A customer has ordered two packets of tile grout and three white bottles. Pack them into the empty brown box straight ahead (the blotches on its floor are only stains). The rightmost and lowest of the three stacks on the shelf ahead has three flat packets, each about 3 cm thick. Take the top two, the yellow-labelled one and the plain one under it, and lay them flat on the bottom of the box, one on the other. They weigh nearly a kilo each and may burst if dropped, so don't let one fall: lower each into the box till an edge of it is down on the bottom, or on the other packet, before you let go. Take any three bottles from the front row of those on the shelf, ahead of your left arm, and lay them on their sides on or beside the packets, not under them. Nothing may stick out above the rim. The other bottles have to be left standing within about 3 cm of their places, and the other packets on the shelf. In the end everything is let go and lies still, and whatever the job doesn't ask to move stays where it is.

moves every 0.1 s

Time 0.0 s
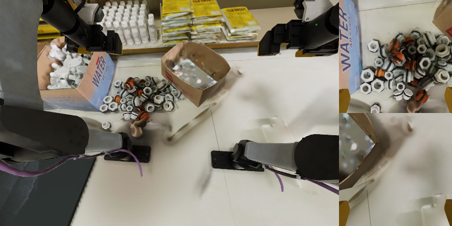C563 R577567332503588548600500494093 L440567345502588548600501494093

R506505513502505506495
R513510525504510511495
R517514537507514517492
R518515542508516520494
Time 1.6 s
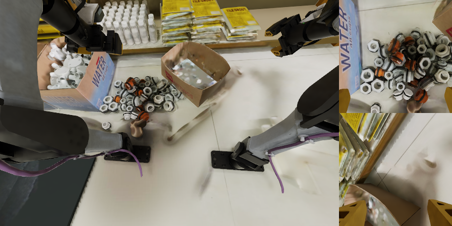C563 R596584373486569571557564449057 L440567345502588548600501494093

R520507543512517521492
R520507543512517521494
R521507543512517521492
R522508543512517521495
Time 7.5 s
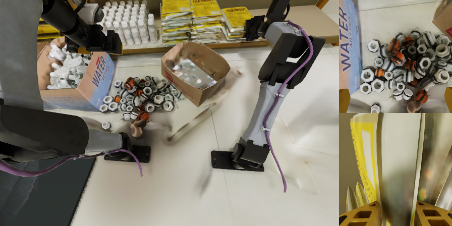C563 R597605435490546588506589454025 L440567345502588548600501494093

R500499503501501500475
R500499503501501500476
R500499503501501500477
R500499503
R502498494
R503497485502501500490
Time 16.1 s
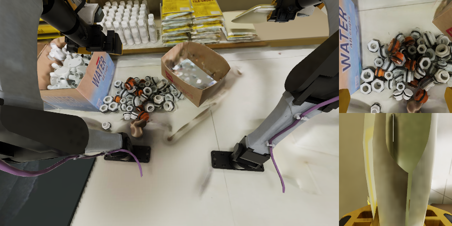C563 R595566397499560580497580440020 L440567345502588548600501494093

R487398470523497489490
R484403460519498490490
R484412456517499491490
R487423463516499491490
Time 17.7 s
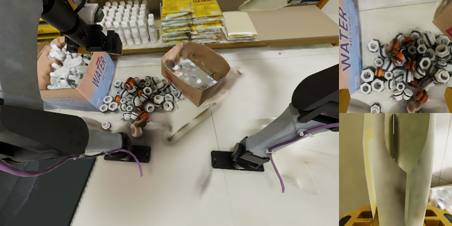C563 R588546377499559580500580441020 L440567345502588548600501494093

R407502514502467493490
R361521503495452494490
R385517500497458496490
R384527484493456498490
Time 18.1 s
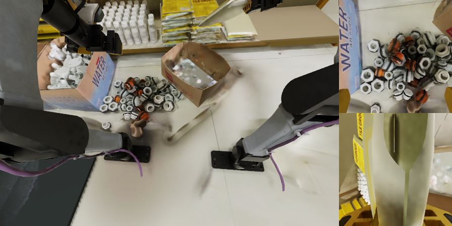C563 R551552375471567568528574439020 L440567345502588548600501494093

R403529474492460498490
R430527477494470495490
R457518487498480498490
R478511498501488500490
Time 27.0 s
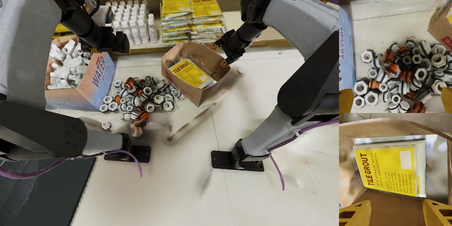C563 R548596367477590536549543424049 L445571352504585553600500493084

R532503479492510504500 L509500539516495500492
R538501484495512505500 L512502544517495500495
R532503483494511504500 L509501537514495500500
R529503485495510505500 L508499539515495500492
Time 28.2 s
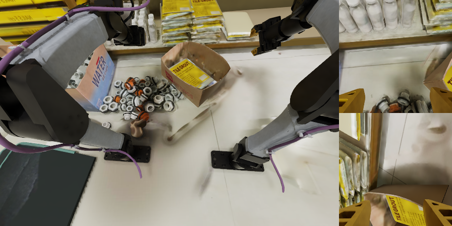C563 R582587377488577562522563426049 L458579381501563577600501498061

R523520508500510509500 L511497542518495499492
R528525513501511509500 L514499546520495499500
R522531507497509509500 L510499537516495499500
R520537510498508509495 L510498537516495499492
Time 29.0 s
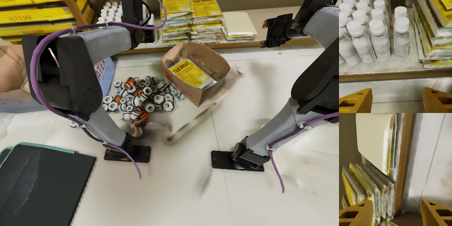C563 R598588392496560580512580441044 L466584402499544590600501501045

R518540518502507508500 L508493535516496498492
R522543524504508508500 L511497541517496498500
R517545515500507509500 L510495534514496498500
R510547515497506509495 L507487534514497498500
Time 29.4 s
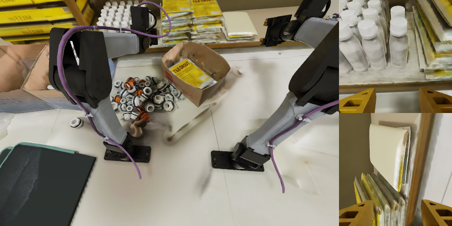C563 R603591402500550587509586451043 L469592410497539592600501502039

R504545514495505509495 L504477533514497498500
R502545516494504508500 L503476534514497498500
R502541510492504507500 L501482526511497498500
R497534509492503507500 L499488521508497499500
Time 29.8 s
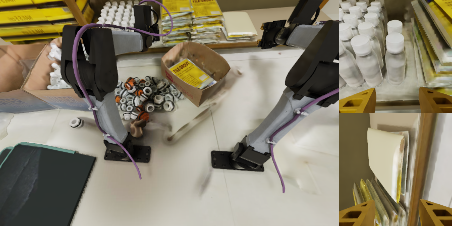C563 R605597407500547588506588453040 L470591417497534594600500503039

R494529507492503506500 L497489520507497499500
R495530507491503506500 L497487521507497499500
R496536504490503506500 L497488519507498499500
R497539502489504506500 L497489517507498499500
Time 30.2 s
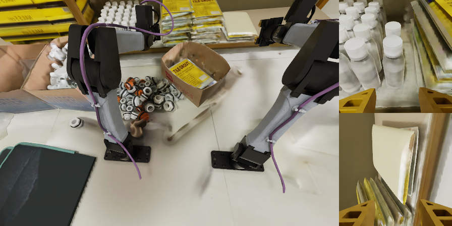C563 R603596411499545589507589455040 L471591420497533594600500503039

R498540501488504506500 L497490516506498499500
R497538502488504506500 L496489517506498499500
R497536502489504506500 L496489518506498499500
R498537498488504506500 L495489515506498499500
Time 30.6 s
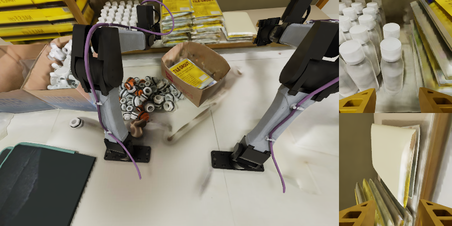C563 R602597414499545589507589455040 L472592423497532595600500503039

R499537495488504506500 L494489512506498499500
R501536494488504506500 L494489510505498499500
R501535493488504506500 L494488510506498499500
R500535493488504506500 L494488510506498499500
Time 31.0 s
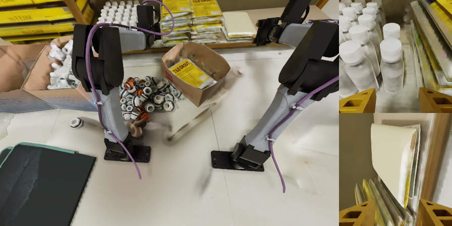C563 R602597414500545589506589455040 L472592423497532595600500503039

R500536492488503506500 L494488510505498499500
R500536492488503506500 L495488510505498499500
R500537492488503506500 L495489509505498499500
R500537492488503506500 L494490509505498499500
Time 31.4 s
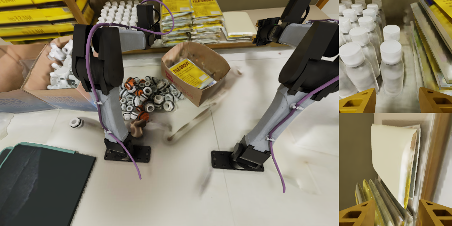C563 R602597414500545589506589455040 L472592423497532595600499503039

R500537492488503506500 L494491509505498499500
R500537492488503506500 L495491509505498499500
R500537492488503506500 L495491509505498499500
R500534492488503505500 L494491509505498500500
R499528492490503504500 L494491509505498500500
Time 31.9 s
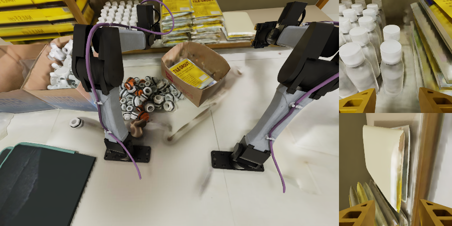C563 R603602414500549587504587451040 L472592423497532595600499503039

R498519492492502503500 L494491509505498499500
R498513493493501503500 L494491509505498499500
R497512493494500503500 L494491509505498499500
R497512493494500503500 L495491509505498499500
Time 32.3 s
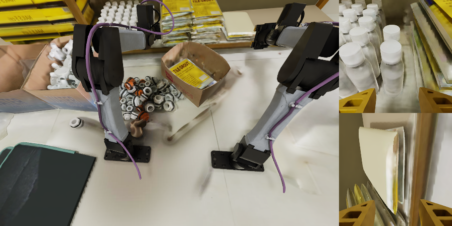C563 R603603414501550587503587450040 L472592423497532595600499503039

R497512493494500502500 L494490509505498499500
R497512493494500502500 L495491508504498500500
R497512493494500502500 L496490507504498500500
R497511493494500502500 L497489507504499499500
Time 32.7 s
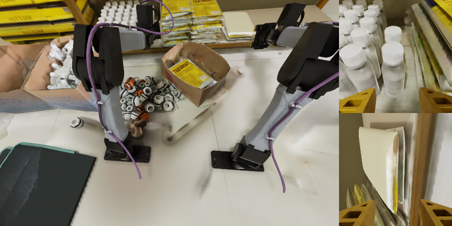C563 R603603414501550587503587450040 L471591424497531595600499504039

R497512493494500502500 L496491506504499499500
R497510494495500502500 L496492506504499500500
R497509495495500502500 L497492506504499500500
R498509495496500502500 L497492506504499500500
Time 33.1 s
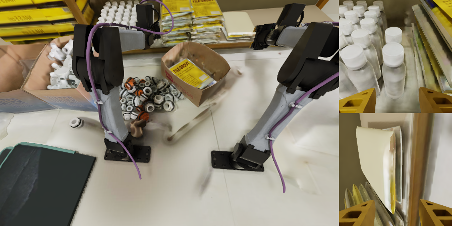C563 R603604414501551586502586449040 L471591424497531595600499504039

R497508495496500502500 L497492506504499500500
R497508495496500502500 L497492505504499500500
R497508495496500502500 L497492505504499500500
R498508495496500502500 L497493505503499500500
R498508495496500502500 L497493505503499500500
R498508495496500502500 L497493505503499500500
R493512505496500502500 L497494505503499500500
R489516515496501502500 L497493505503499500500
R486519524497501502500 L497494505503499500500
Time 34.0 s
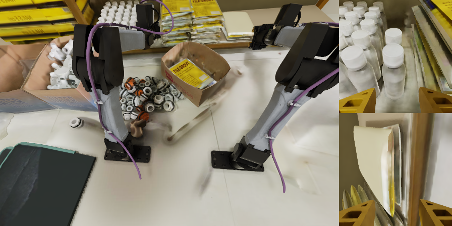C563 R601606417500552585502585448040 L471591424497530595600499504039

R484520528 L497494505503499500500
R486518527 L497493505503499500500
R490514527499502501500 L497493505503499500500
R495510523500502501500 L497493505503499500500
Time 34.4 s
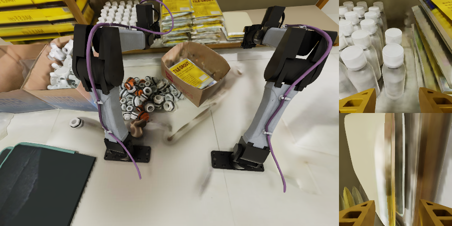C563 R596611426499552586501586448040 L471591424497530595600499504039

R498507520501502501500 L497493505503499500500
R501506518501502501500 L497493505503499500500
R502504518502502501500 L497494505503499500500
R501503514 L497495504
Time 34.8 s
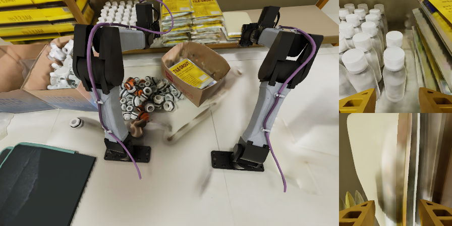C563 R596612433500549587501587451040 L471590425497529596600499504039

R499504510 L498497502
R499504505499501501460 L499498502
R499504502499500500460 L500498501
R499506500498500501474 L499498501
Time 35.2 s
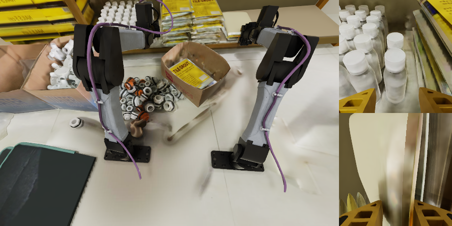C563 R596612435500548588500588452024 L471590425496529596600499504039

R499505500499500500477 L499498501
R499505500499500500477 L499498501
R499504500499500500477 L499498501
R500503492 L499498501
R500502484501500500490 L499498501
R501500471502500500490
R501496458502500500490
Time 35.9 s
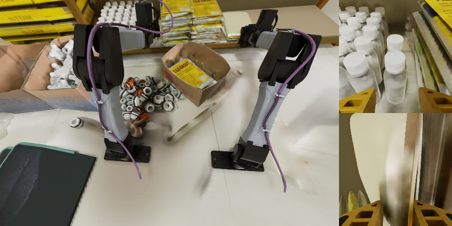C563 R595612432501545589500589455023 L471589425496528596600498504039

R501494454
R504492456501499500490
R506491465
R506490471502499500490
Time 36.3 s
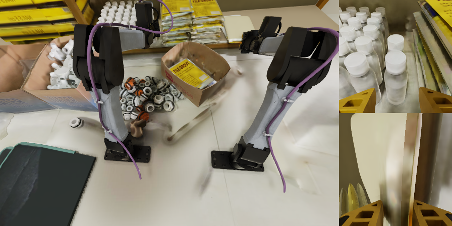C563 R595612421501544590500590456022 L470589426496528596600499504039

R506489480502499500533
R505489485501499499533
R504488489501499499527
R502484492
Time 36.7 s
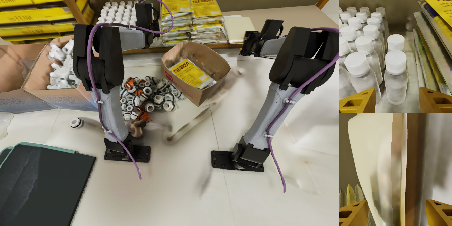C563 R596614419502545589499589455054 L470589426496528596600499505039

R500483492
R500484492
R500484500505498499500
R499485507507498499500
R498486514510498499500
R498488521512498499500
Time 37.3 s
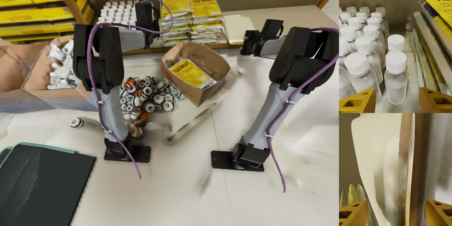C563 R597613420502542591499591458054 L470589426496528596600499505039

R499492525512499499500
R497495525512499499500
R495492519510498499500
R495489516509498499500
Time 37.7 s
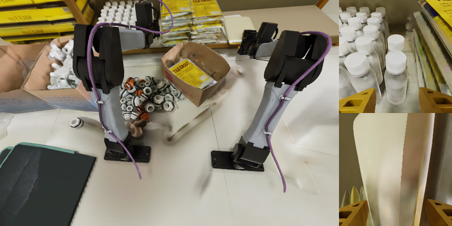C563 R597615426502536593499593464054 L470589426496528596600499505039

R497487514509499499500
R498488511507499499460
R498491507506499500460
R498493504504499500464
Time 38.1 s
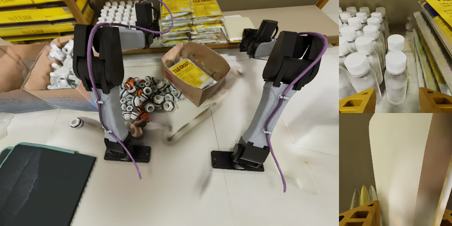C563 R597611429502529596500596471029 L470589426496528596600499505039

R497503501500499500472
R497503501500499500472
R497502501500499500473
R497492501
R497482501
R497482501
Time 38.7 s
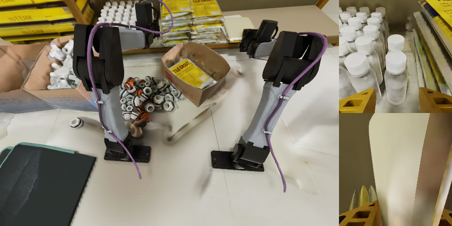C563 R597611429502530595500595470027 L470589426496528596600499505039

R497483501
R497484500
R497484500
R497484500
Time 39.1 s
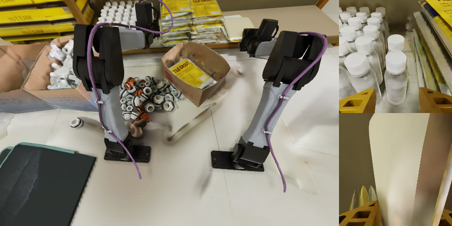C563 R597611429502530595500595470027 L470589426496528596600499505039

R497484500
R497484500
R497485500
R497485500
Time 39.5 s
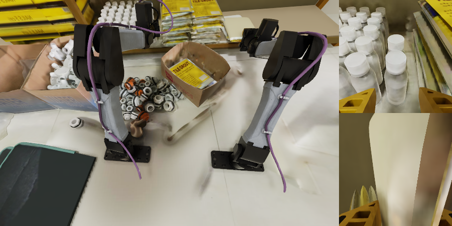C563 R597611429502531595500595469027 L470589426496528596600499505039

R497485500
R497485500
R497486500
R497486499
R497486499
R497486499
R497486499
R497486499
R497486499
R497486499
R497487499
R498488500
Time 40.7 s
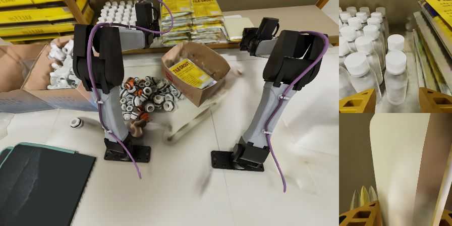C563 R596610429502532595500595468026 L470589426496528596600499505039

R499490501
R499490501503499500490
R499490501503499500490
R499490501503499500490
R499487501503499499490
R500480500
R501469498502499499490
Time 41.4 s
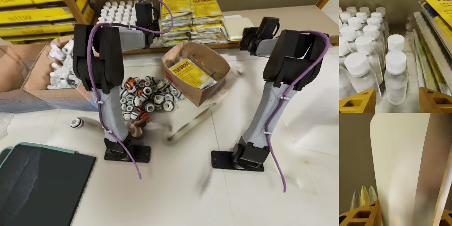C563 R596609428502533594500594467026 L470589426496528596600499505039

R502455496
R503438493502499498490
R504422490503500497490
R505406485505500496490
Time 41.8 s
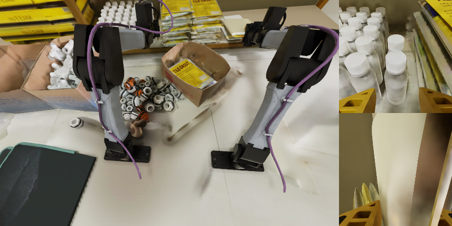C563 R595603425501542591498591458026 L470589426496528596600499505039

R506392479507500495490
R505379473510500494490
R506393482513500493477
R507385477516500492478
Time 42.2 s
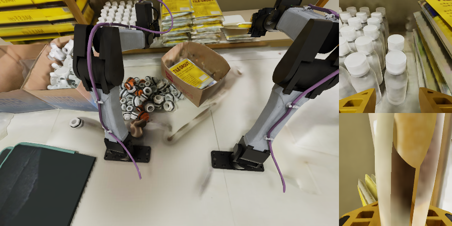C563 R593590415499554584497584446021 L470589426496528596600499505039

R510397489520500491479
R509382481522500490480
R510387489525500490490
R511391497528500489490
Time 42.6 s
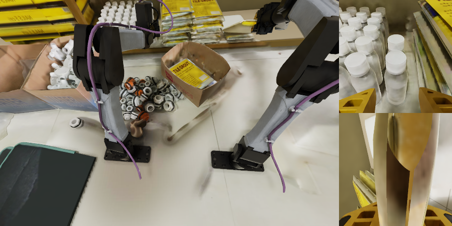C563 R592585407498563578496578437020 L470589426496528596600499505039

R512396507531500488490
R513398514534500488490
R514398517535500488490
R514399517535500488490
R514399517535500488490
R514399517535500488490
R514398517535500488490
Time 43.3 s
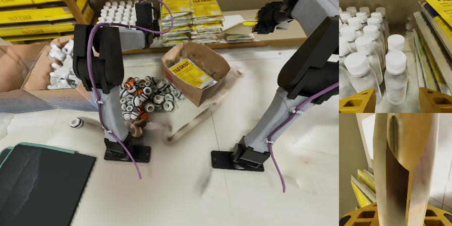C563 R592584405498564577495577436020 L470589426496528596600499505039

R514399517534500488490
R510380499533500487490
R508383499532499487490
R507390501532499488490
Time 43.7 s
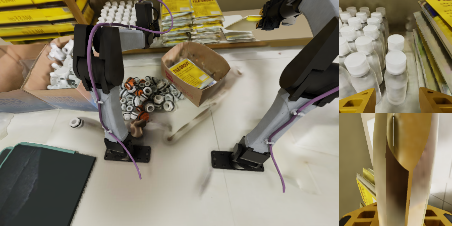C563 R592577402499563578496578437020 L470589426496528596600499505039

R504381491531499487490
R506395497530499488490
R502391483527499488490
R500388474526499488490
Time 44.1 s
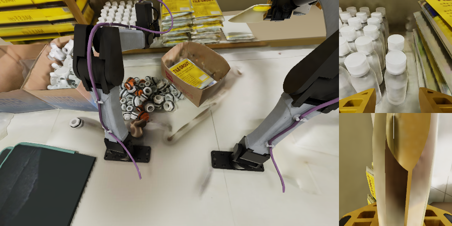C563 R591566396500561579497579439020 L470589426496528596600499505039

R501398481526499489490
R500398479526499489490
R500403481526499489490
R501412484525499489490
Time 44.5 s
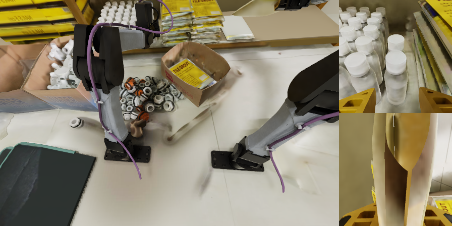C563 R588553385500561579498579439020 L470589426496528596600499505039

R502422491524499489490
R505431501524499490490
R508437511525499490490
R509441516525499490490
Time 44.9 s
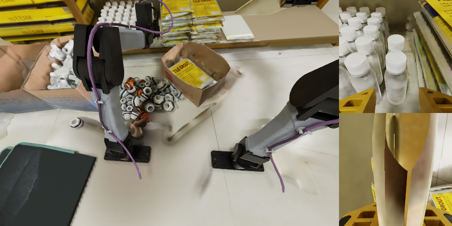C563 R587550379500562578499578438020 L470589426496528596600499505039

R510441518526499490490
R510440518526499490490
R510439519527499490490
R510439519527499490490
R510439519527499490490
R510439519527499490490
R497444520525494490490
